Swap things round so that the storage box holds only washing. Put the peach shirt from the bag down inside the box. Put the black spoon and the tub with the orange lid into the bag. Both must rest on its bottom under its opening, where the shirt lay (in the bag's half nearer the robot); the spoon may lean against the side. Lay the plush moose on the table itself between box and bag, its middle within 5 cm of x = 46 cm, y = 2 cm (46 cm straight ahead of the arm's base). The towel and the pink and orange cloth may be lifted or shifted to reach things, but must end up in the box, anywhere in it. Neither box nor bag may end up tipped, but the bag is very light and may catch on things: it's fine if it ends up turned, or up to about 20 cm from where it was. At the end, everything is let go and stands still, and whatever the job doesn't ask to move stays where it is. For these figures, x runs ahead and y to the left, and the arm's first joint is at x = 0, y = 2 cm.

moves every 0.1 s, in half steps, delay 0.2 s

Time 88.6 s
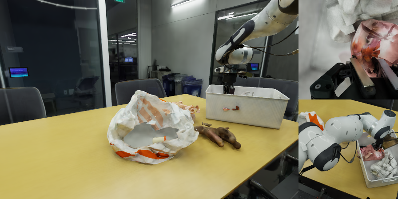C515 R620568492500600495487495401029e626459382

R561404518491500509490
R569426510493502508490
R556454507495502509490
R559474494497502508490
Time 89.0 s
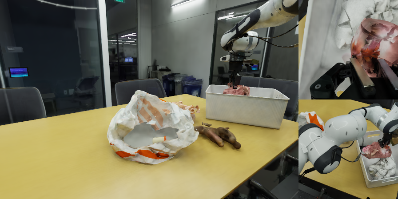C515 R629551494499600491486491401029e629459382

R557486489496502506490
R554488484496500506490
R535488486498500505490
R528486485
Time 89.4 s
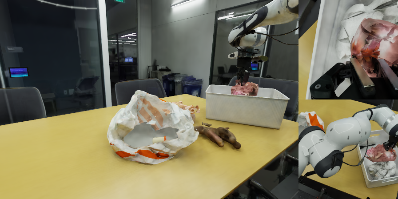C515 R640548493497599489484489402029e633459382

R523486483
R522484481498500505490
R520482482
R518480483
